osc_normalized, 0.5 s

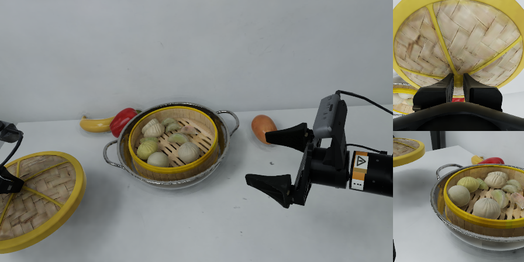R 315 -83 183, 43 87 -25, 89 -45 -1, 98. L 295 370 160, 39 -18 -90, 35 94 -3, 13. Camera 9 7 551, 72 5 -70, 1 -100 -7

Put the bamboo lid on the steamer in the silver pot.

[0.000, 0.000, 0.000, 0.000, 0.000, 0.000, -0.97, 0.006, 0.003, 0.001, 0.002, 0.002, 0.005, 1.00]
